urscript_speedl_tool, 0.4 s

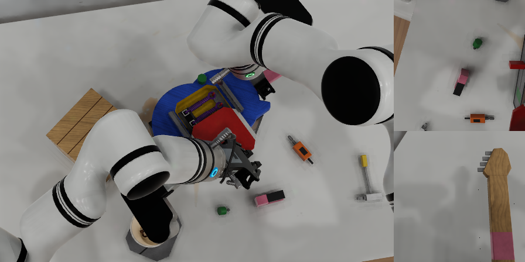R 106 889 356, 22 96 15, 56 0 -83, 23. L 84 845 204, 45 87 21, -55 9 83, 16. Camera 1037, 0 96 29, 100 0 0

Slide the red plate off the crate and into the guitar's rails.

speedl(in_tool([0.000, 0.000, 0.000, 0.00, 0.00, 0.00]), a=5) # right
rq_move(255) # right
speedl(in_tool([0.014, 0.003, 0.027, -0.03, -0.02, -0.01]), a=5) # left
rq_move(191) # left
